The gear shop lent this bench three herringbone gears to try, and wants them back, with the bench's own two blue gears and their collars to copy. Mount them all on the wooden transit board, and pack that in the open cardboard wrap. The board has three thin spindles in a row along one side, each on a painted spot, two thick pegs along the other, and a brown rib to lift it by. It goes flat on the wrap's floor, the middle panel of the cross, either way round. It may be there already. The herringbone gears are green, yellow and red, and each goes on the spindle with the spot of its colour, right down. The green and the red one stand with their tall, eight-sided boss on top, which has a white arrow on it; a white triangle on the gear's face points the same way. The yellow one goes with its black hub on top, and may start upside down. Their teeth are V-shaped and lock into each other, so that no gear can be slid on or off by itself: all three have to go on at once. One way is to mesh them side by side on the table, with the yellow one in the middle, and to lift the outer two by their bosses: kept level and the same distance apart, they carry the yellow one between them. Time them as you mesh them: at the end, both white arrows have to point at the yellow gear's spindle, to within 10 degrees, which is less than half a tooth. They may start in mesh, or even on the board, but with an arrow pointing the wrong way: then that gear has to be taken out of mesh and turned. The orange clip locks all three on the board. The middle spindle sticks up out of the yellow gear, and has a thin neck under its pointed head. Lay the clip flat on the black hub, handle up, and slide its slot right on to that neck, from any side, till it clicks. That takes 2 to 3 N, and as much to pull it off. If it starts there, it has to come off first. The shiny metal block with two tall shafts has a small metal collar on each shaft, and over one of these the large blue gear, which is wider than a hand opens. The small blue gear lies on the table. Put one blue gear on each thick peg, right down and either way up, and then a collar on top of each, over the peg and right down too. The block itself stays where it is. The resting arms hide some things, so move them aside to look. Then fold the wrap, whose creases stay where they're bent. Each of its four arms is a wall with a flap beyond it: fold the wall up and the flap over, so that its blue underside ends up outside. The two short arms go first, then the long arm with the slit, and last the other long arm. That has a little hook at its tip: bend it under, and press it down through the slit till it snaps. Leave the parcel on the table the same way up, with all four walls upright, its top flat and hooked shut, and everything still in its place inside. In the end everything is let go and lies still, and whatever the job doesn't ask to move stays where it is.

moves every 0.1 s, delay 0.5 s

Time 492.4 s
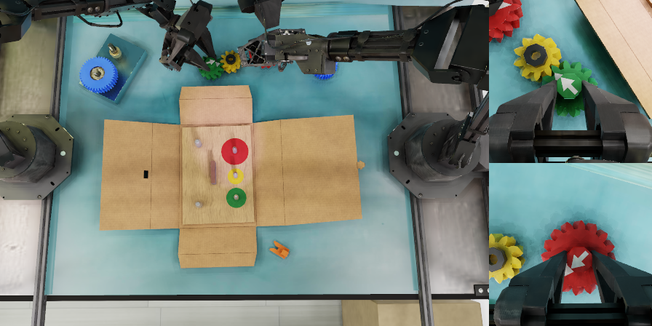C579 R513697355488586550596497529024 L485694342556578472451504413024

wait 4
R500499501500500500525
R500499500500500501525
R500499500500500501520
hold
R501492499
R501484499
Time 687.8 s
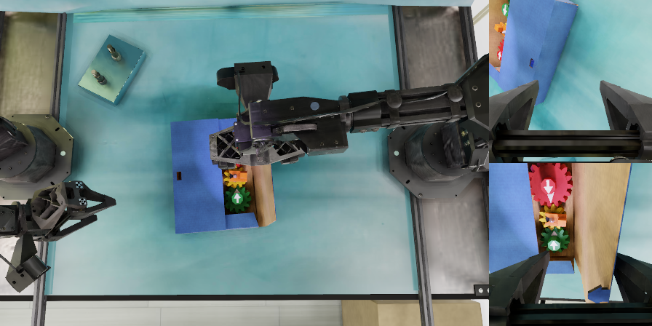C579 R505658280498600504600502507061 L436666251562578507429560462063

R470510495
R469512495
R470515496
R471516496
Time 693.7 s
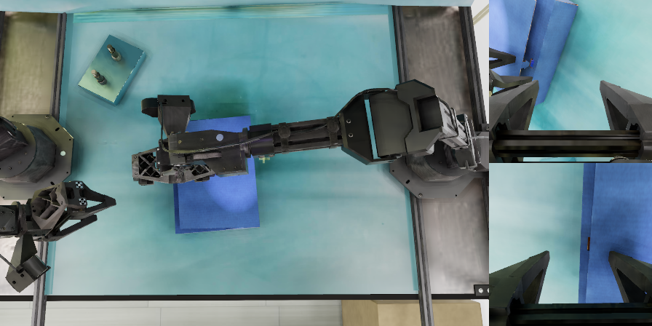C579 R463681275475597502597525508061 L436666251562578507429560462063

R502513500
R502512500
R503512500
R503512500
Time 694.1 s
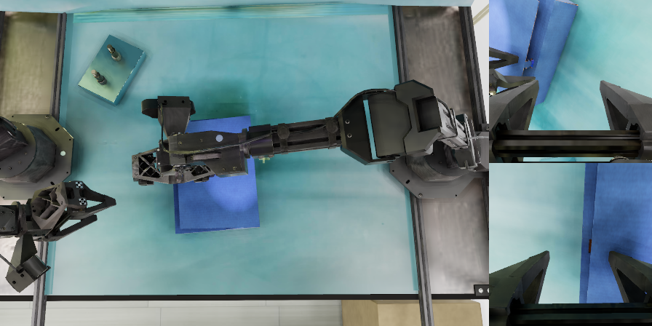C579 R462682275474597502596525508061 L436666251562578507429560462063

R502513499
R502514500
R503515500
R503516500
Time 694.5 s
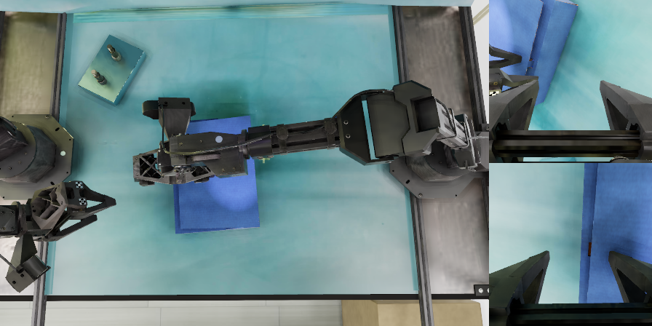C579 R462684275474597502596525508061 L436666251562578507429560462063

R503514500
R500500500500500500500
R500500500
hold
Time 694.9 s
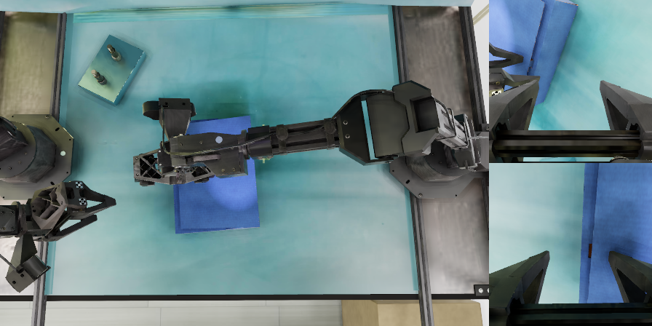C579 R462685275474597502596526508061 L436666251562578507429560462063

hold
R500492500
R500483501
R503472500
R506465501
R519466502
R529467503500500504500
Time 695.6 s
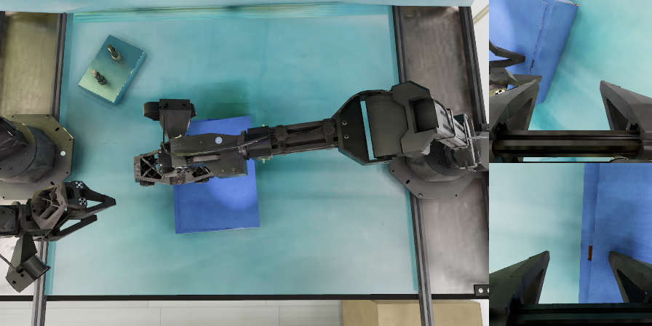C579 R462686275474597502596526508061 L436666251562578507429560462063

R534477503
R537484503
R540487504
R541489505
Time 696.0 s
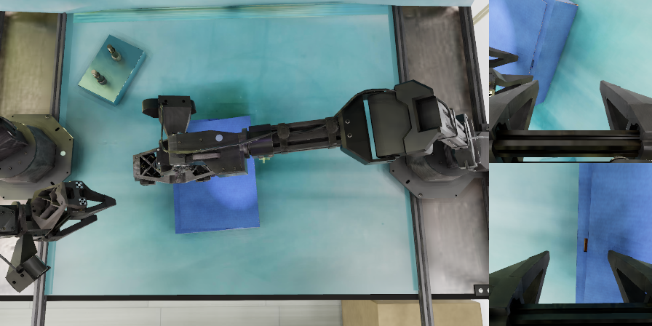C579 R464680275477597502597523508061 L436666251562578507429560462063

R541489504
R542490504
R542492504
R542493504
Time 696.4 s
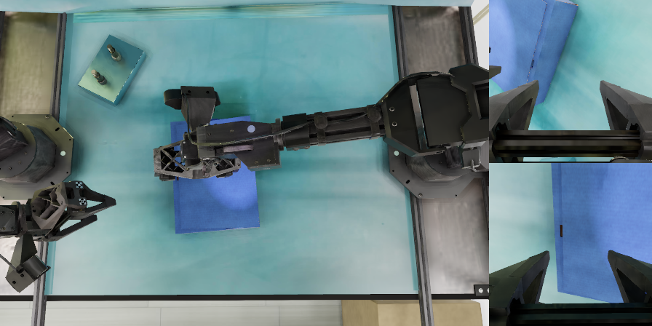C579 R474674276475597502596525508061 L436666251562578507429560462063

R542493503
R541495504
R527498502
R524500502
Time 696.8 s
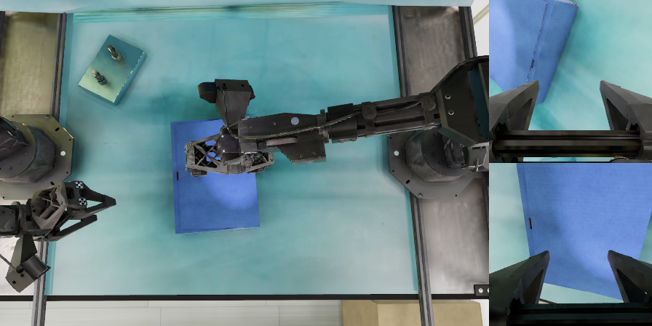C579 R490669278474596502596526508061 L436666251562578507429560462063

R524501502
R524500502
R521501502
R517501501
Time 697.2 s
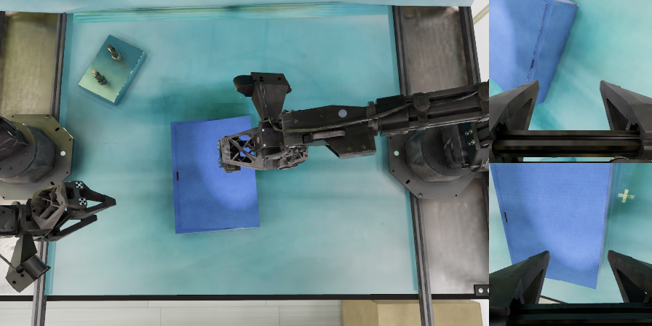C579 R502666279473596502596527508061 L436666251562578507429560462063

R513504501
R511505501
R511505500
R511504500
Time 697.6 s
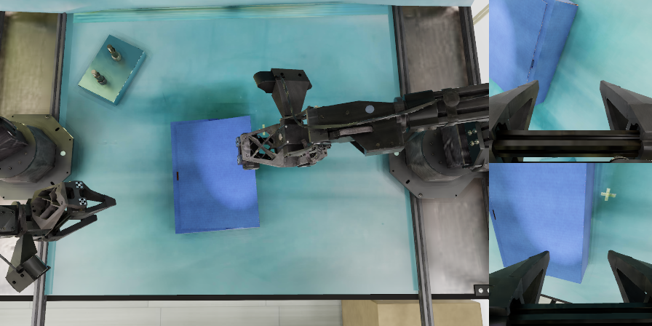C579 R511664280472596502596527508061 L436666251562578507429560462063

R511504501
R511505500
R509506500
R506506500
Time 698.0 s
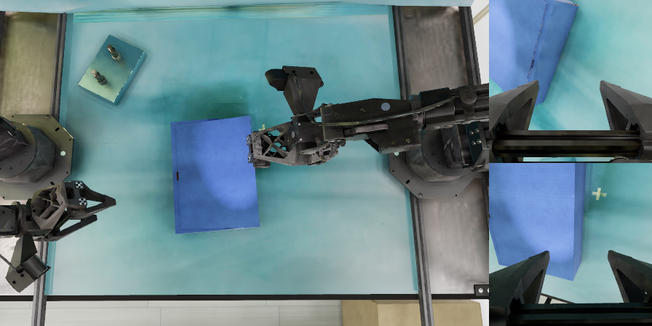C579 R515663280472596502596528508061 L436666251562578507429560462063

R504507500
R503506500
R503506500
R503506500
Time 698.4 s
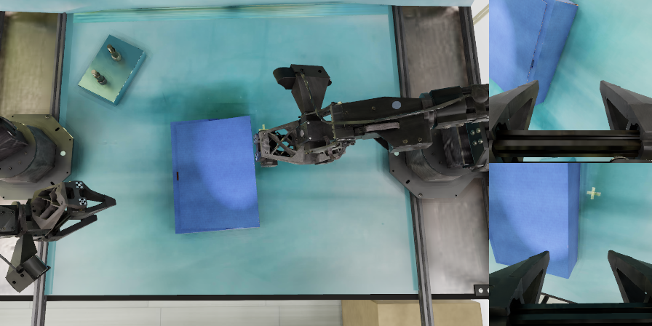C579 R517663280472596502596528508061 L436666251562578507429560462063

R502505500
R501504500
R500503499
R500503499
hold
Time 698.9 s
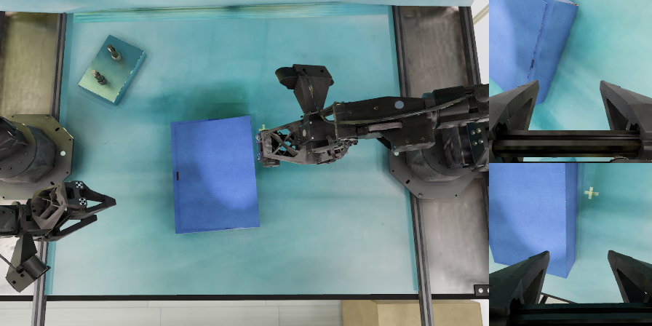C579 R518663281472596502596528508061 L436666251562578507429560462063

hold
hold
hold
hold
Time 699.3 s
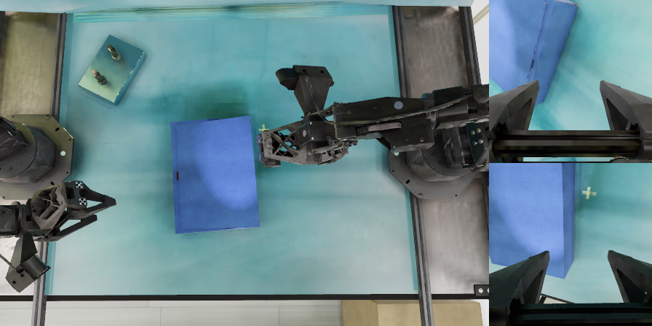C579 R519664281473596502596527508061 L436666251562578507429560462063

hold
hold
hold
hold
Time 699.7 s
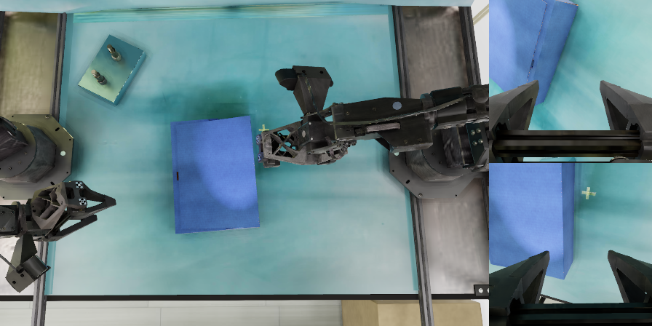C579 R519664280473596502596527508061 L436666251562578507429560462063

hold
hold
hold
hold
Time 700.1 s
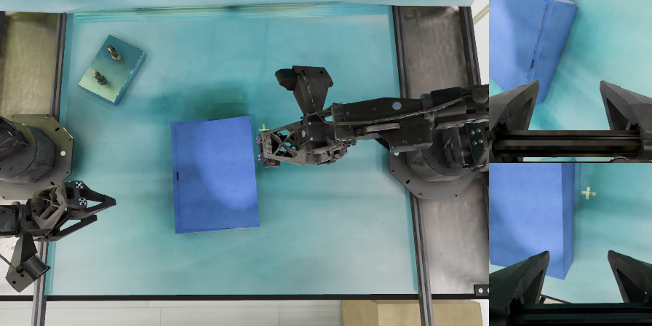C579 R519664280473596502596526508061 L436666251562578507429560462063

hold
hold
hold
hold
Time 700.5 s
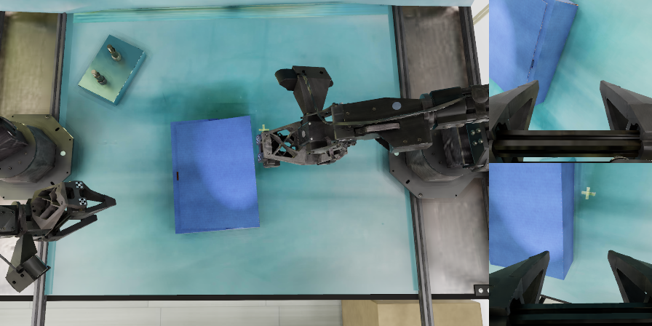C579 R519664281473596502596526508061 L437666251562578507429560462063

done
